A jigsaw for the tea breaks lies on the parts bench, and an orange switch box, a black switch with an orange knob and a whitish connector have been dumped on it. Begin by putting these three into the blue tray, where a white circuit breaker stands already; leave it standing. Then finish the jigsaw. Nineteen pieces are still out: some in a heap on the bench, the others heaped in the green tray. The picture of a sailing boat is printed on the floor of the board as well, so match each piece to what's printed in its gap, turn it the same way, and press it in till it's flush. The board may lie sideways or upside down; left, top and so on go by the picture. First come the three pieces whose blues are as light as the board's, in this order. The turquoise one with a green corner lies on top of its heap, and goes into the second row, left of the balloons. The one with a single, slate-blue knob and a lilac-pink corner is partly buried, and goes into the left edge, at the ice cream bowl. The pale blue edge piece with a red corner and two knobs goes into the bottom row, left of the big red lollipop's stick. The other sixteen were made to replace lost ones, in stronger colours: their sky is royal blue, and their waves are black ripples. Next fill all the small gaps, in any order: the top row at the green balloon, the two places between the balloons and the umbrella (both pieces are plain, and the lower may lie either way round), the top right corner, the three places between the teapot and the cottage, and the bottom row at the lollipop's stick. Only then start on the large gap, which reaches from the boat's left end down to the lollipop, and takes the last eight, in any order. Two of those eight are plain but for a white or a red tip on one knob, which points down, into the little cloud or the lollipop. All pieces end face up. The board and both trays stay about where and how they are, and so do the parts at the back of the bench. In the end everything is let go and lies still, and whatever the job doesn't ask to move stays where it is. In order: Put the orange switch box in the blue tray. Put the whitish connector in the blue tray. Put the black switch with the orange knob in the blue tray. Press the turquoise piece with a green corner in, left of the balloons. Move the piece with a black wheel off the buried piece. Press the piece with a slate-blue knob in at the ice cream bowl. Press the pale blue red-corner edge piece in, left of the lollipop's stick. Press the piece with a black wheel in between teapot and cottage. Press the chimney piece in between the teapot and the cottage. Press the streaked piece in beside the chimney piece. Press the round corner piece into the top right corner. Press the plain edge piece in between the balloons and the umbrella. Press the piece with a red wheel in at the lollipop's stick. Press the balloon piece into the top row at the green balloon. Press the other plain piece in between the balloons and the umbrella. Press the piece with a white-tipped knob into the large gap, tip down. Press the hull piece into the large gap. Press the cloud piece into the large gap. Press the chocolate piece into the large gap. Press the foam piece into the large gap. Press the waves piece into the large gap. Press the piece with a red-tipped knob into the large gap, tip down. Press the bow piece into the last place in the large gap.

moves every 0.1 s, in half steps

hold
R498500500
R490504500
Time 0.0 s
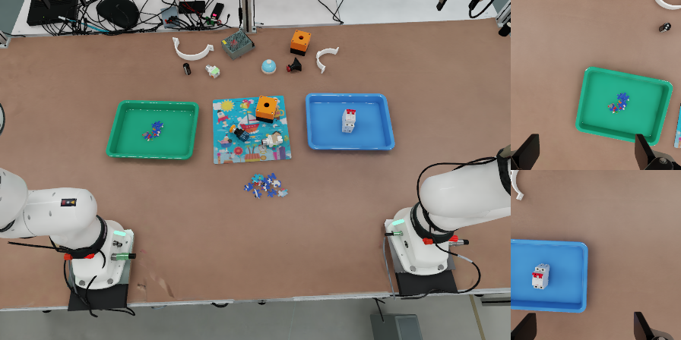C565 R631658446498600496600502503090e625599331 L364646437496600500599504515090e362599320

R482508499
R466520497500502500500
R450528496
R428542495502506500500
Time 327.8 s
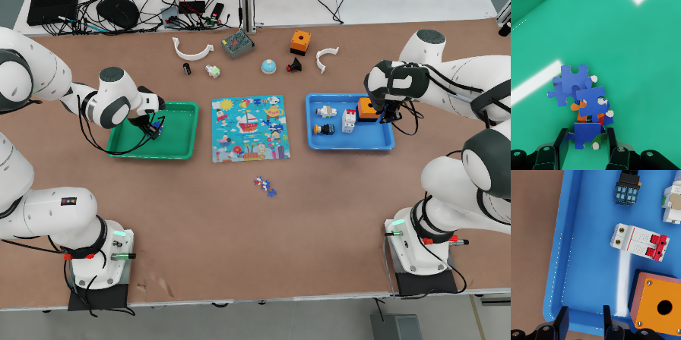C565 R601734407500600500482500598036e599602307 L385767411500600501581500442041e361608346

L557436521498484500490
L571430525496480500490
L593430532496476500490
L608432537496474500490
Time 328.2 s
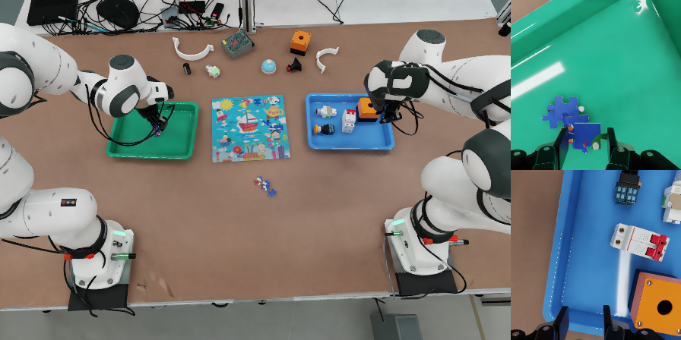C565 R601734407500600500482500598036e599602307 L395760417500600501586501449041e364607344

L626438544496470500490
L636444548496468500490
L648458554494466498490
L657474561494464496490
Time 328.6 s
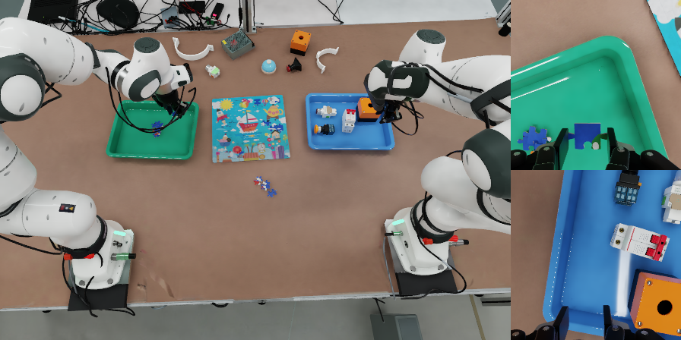C565 R601734407500600500482500598036e599602307 L412751424498600503592503461041e369608343

L661494565492464496490
L661508571492464496490
L655526573492464498490
L649534575492466498490
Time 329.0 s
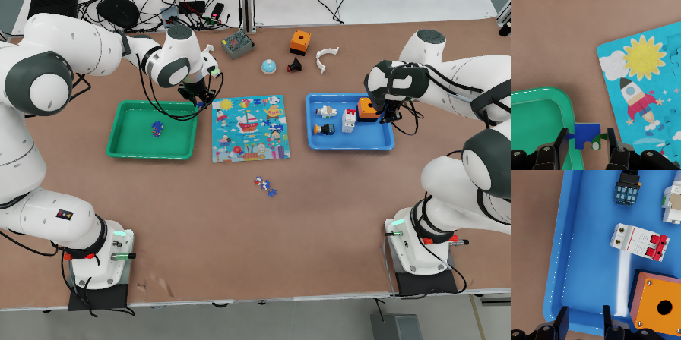C565 R601734407500600500482500598036e599602307 L439749434500600502598500482041e379616354

L639544572494468500490
L629548570494472500490
L615552565496474502490
L604550559496478502490
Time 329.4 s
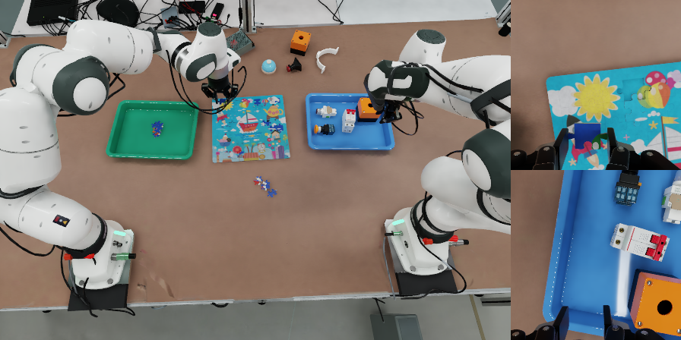C565 R601734407500600500482500598036e599602307 L458757443500600501600500497041e389630363

L586546550496482502490
L572542543496486500490
L555532532496488500490
L541526526496492500490
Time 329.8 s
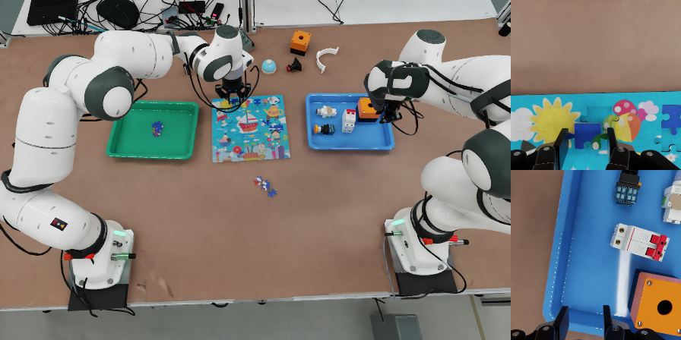C565 R601734407500600500482500598036e599602307 L468764448500600501600500505041e396642368

L525516517496494500490
L516508511
L510500504
L506494500
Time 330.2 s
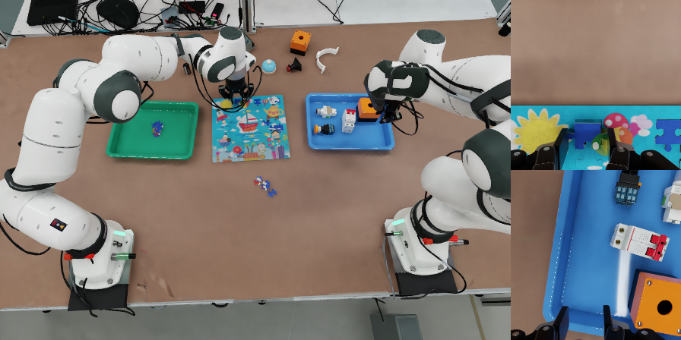C565 R601734407500600500482500598036e599602307 L470767450501600501600499507041e398646369

L506490498
L504490496
L504490496
L506492496
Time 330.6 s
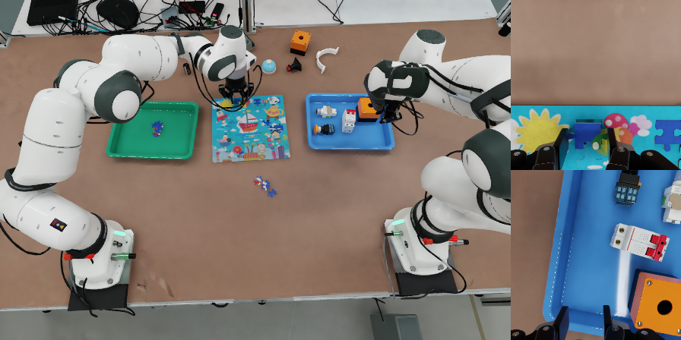C565 R601734407500600500482500598036e599602307 L470766450500600501600500507041e398646369

L506496496
L506500494
L504502494
L504502496
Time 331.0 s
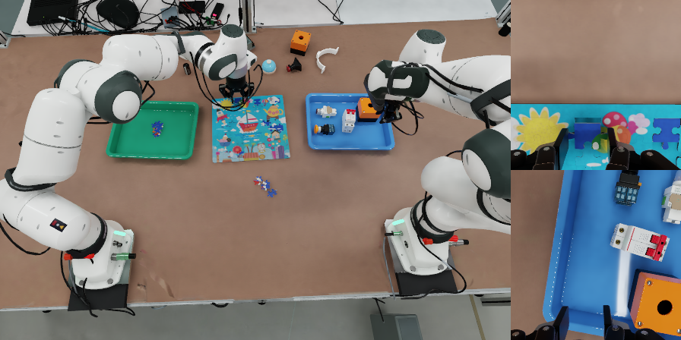C565 R601734407500600500482500598036e599602307 L470766450499600500600501506041e399647369

L502502496
hold
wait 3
L500502500
L498504500
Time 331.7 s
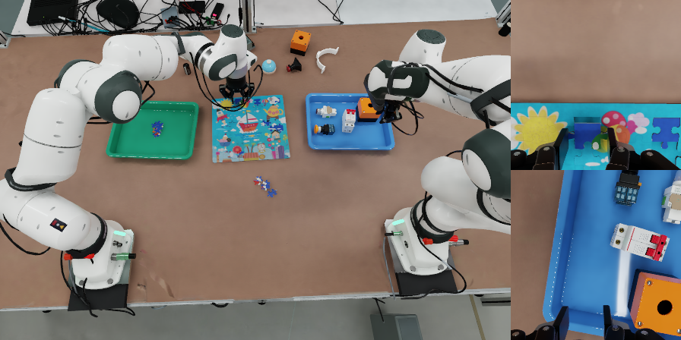C565 R601734407500600500482500598036e599602307 L470766450500600500600500507041e399647370

L498508500
L498510500
L500510500
L500510500
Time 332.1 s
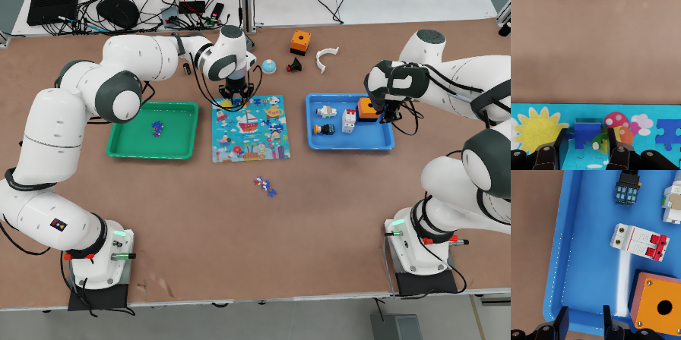C565 R601734407500600500482500598036e599602307 L470767450500600499600500507041e398647370

L502508502
L502506502
L502504504
L502504504
L504504504
L504504504
L504502504
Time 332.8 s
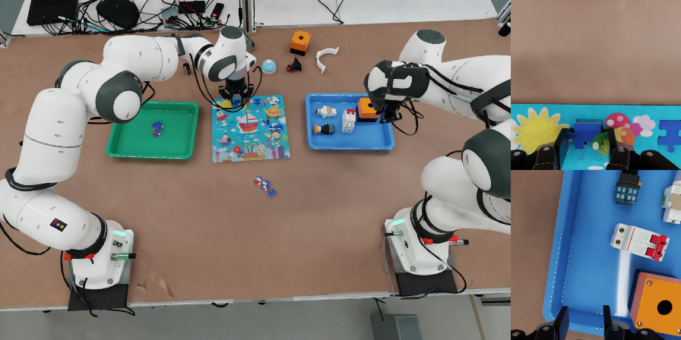C565 R601734407500600500482500598036e599602307 L470768450500600499600500507041e398648370

L502502502
hold
hold
hold
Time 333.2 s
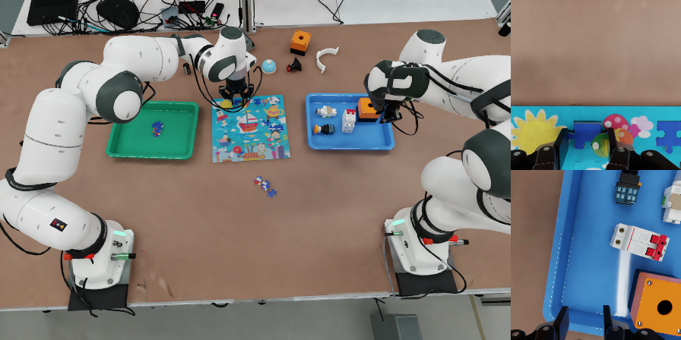C565 R601734407500600500482500598036e599602307 L470768450500600499600500507041e398648370

hold
L498500500500500500514
L498500500500498502507
L498500500500498502507
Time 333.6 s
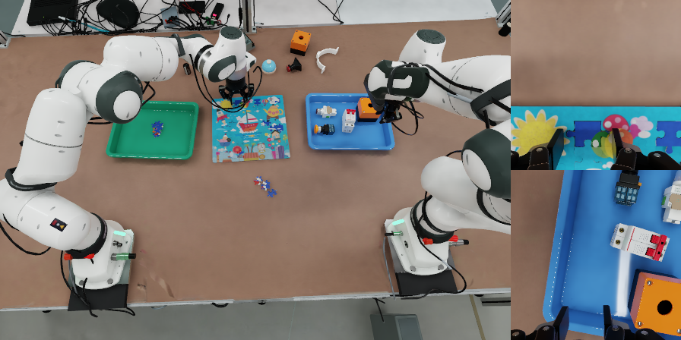C565 R601734407500600500482500598036e599602307 L470768450501600499600500507050e398648370

hold
hold
hold
hold
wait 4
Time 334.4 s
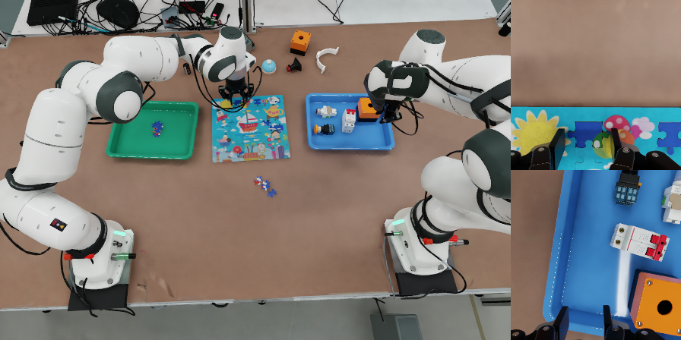C565 R601734407500600500482500598036e599602307 L470768450500600499600500507047e399648370

L502496498
L500492500
L500488500
L498486500
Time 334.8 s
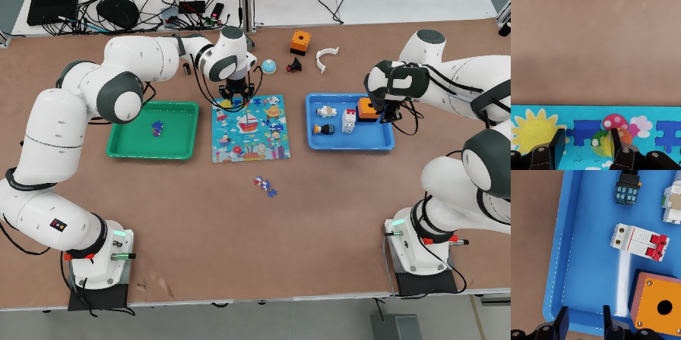C565 R601734407500600500482500598036e599602307 L470767450500600499600500507047e399648370

L498488500
L498488498
L498490498500500500460
L496492496500502500460
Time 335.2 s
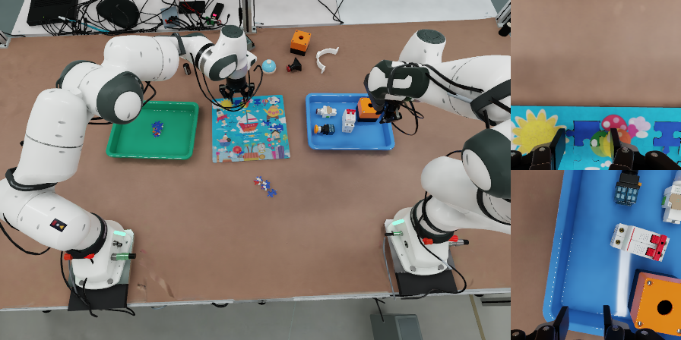C565 R601734407500600500482500598036e599602307 L470767450500600500600500507038e399648370

L496494496500502500460
L496496496500500500477
L496500496500500500494
L496504496
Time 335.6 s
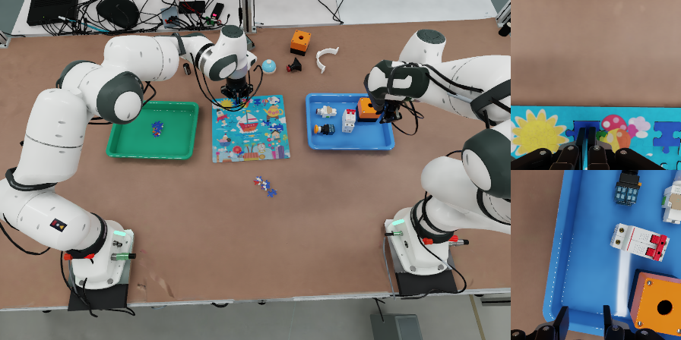C565 R601734407500600500482500598036e599602307 L470767450500600500600500507006e399648370

L496506496
L496508496
L496510496
L496512496
L496510496
L496510496
L498508498
L498508498
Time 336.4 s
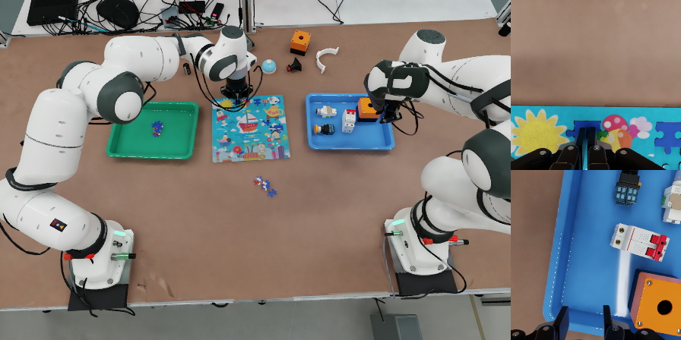C565 R601734407500600500482500598036e599602307 L470768450500600499600500508006e399648370

L498506498
L498504498
hold
hold
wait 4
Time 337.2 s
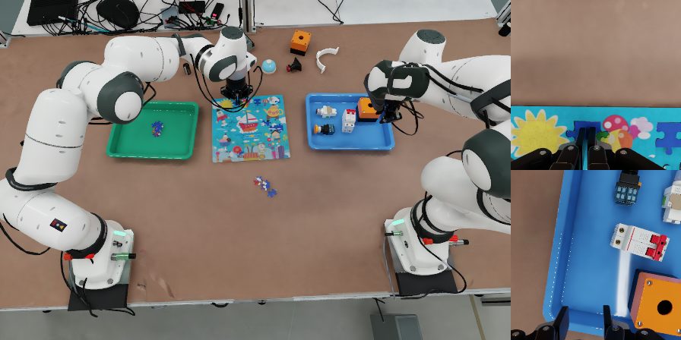C565 R601734407500600500482500598036e599602307 L470768450500600499600500507006e399648370

hold
hold
hold
L500496500
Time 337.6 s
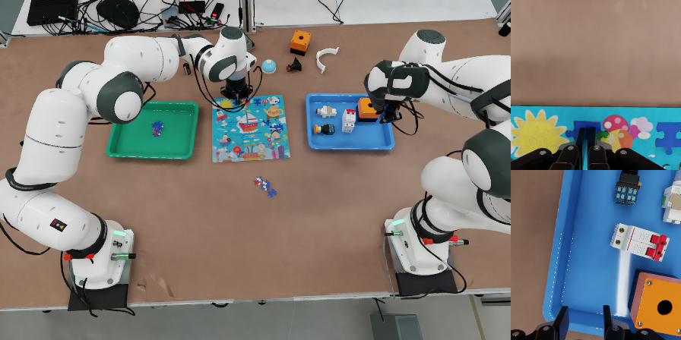C565 R601734407500600500482500598036e599602307 L470768450500600500600500507006e399648370

L500490500
L500486500
L498482500
L490474496500504500494
L482466491500506500514
L465452484500510500500
L447440480500512500500
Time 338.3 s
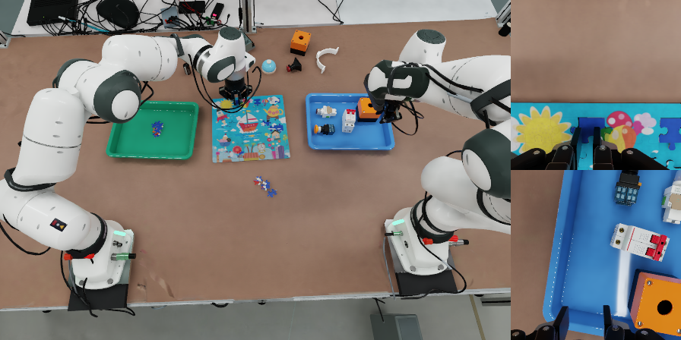C565 R601734407500600500482500598036e599602307 L468767449500600500600500506018e397645369

L425428471498518500491
L410422462498522500486
L390420449498528500515
L378422441498530500528
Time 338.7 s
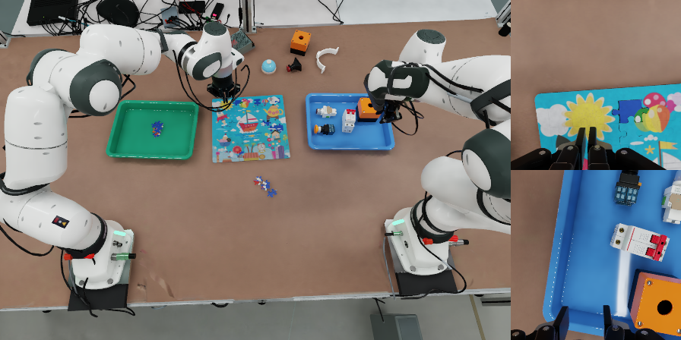C565 R601734407500600500482500598036e599602307 L456760446500600500600500498014e390633366

L365430430500534500527
L355436424500536500514
L349450419500538500500
L347460417500540500500
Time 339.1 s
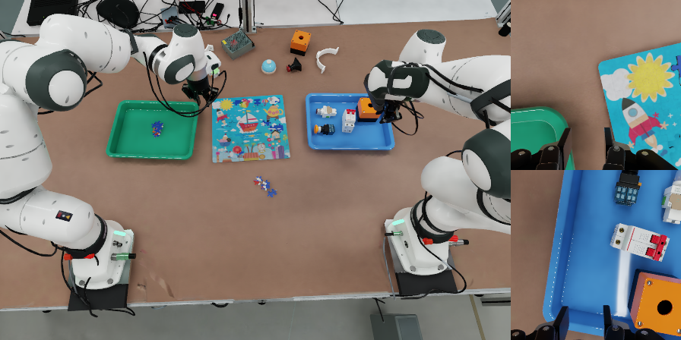C565 R601734407500600500482500598036e599602307 L434754437499600500598501482035e379620358

L349476419500538498500
L355488424500538498500
L365500428500536498500
L375508434500536498500
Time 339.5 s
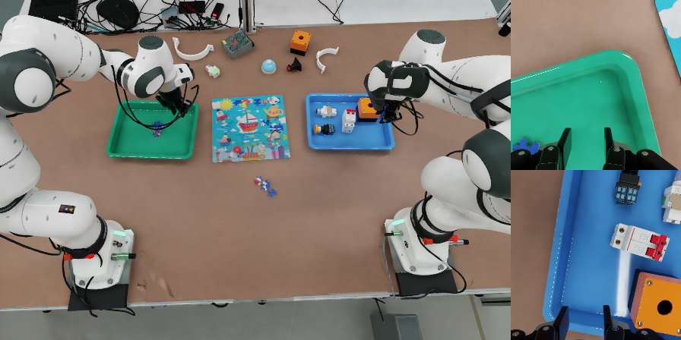C565 R601734407500600500482500598036e599602307 L411757426500600499594500465035e370611350

L392514445500534498500
L406516454502530498500
L427516465502526500500
L439514475502524500500
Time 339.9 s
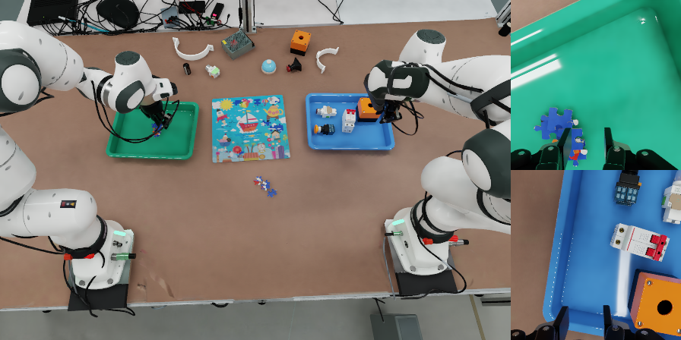C565 R601734407500600500482500598036e599602307 L397762418501600498590498456035e365609347

L456510488504520502500
L466506497504518502500
L478500505504516502500
L487496511504514504500
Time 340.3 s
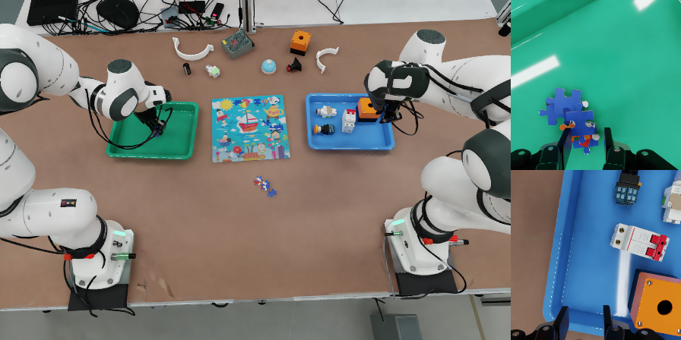C565 R601734407500600500482500598036e599602307 L391766414502600498588498452035e363609347

L493492518504514504500
L495490520504512504500
L497490520504512502500
L499490520504510502500
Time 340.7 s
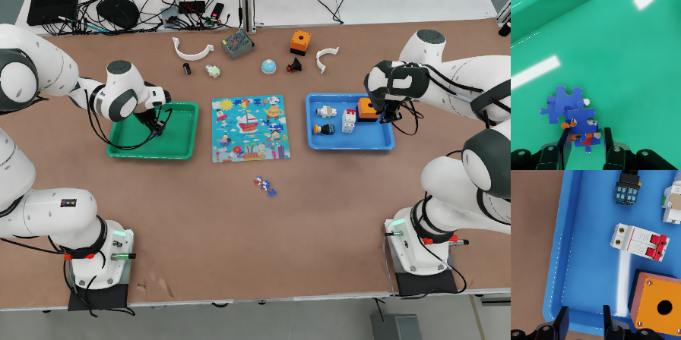C565 R601734407500600500482500598036e599602307 L390766414501600498587498451035e363609347

L497490520504510502500
L497490520504510502500
L497490518502508502500
L499490516502506502500
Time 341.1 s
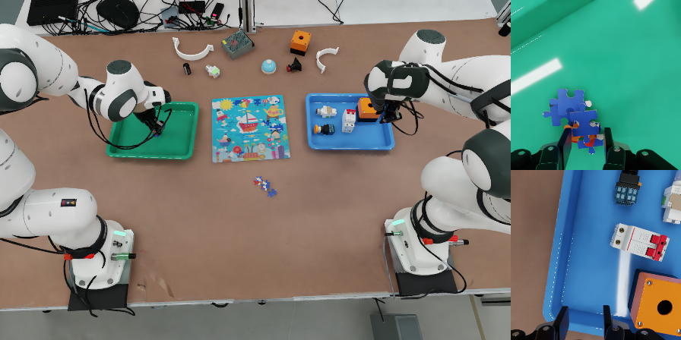C565 R601734407500600500482500598036e599602307 L390766415501600500585499448035e363609347

L501492514
L502494508
L502496502
hold
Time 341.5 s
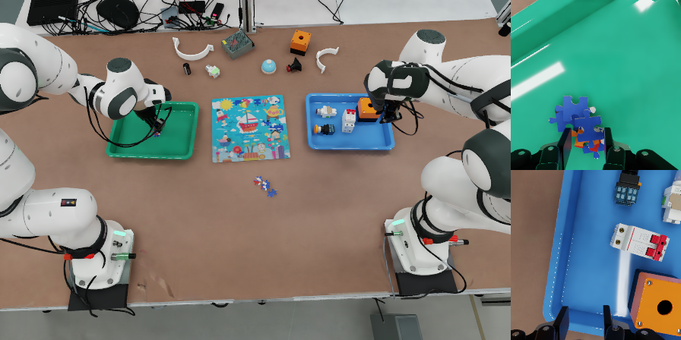C565 R601734407500600500482500598036e599602307 L390765417500600501585500447035e363609347

L500500496
hold
hold
hold
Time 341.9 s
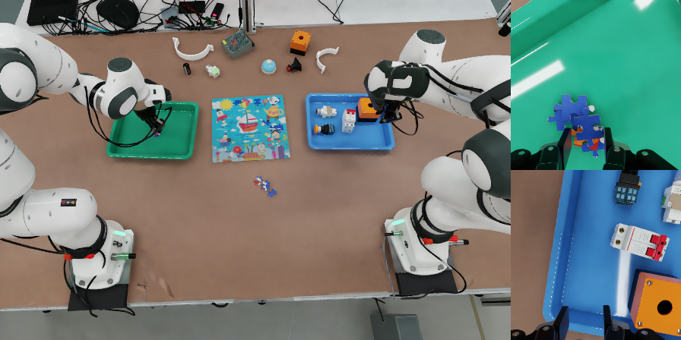C565 R601734407500600500482500598036e599602307 L390765416500600500585500447035e363609347

hold
L504500504500488500500
L506500510500476500500
L507500512500472500500
L508502510500478500500
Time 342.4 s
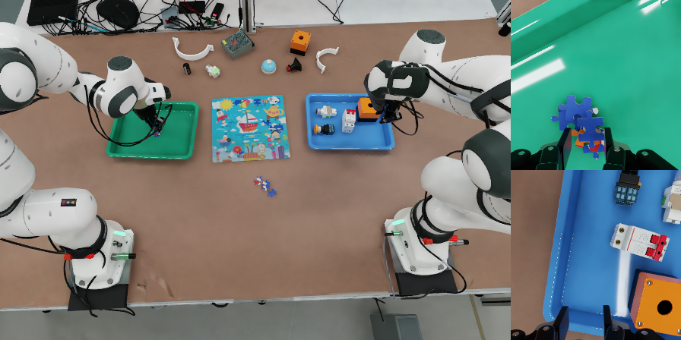C565 R601734407500600500482500598036e599602307 L390764417500600500589500454035e363609347

L508504504500486500500
L508506500498490500500
L508506500498492500500
L506506500498494500500
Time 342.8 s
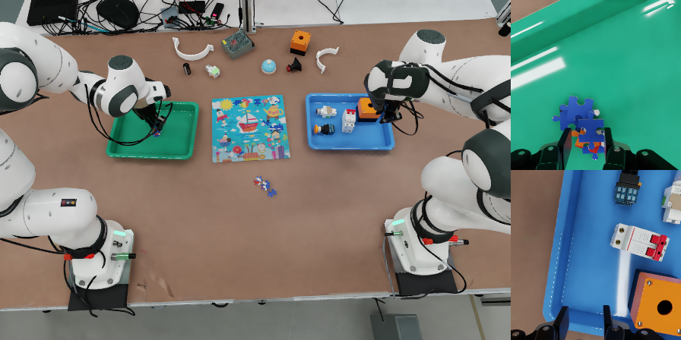C565 R601734407500600500482500598036e599602307 L390764418499600500590500457035e363609347

L508506502
L506506500
L506506500
L504506500
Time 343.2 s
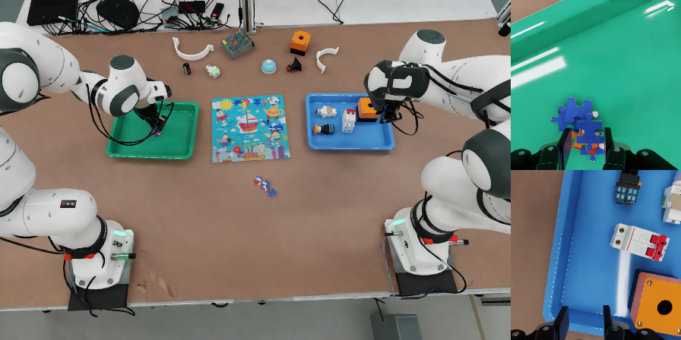C565 R601734407500600500482500598036e599602307 L390764418499600500591501458035e364609348

L502506500
L502504500
hold
hold
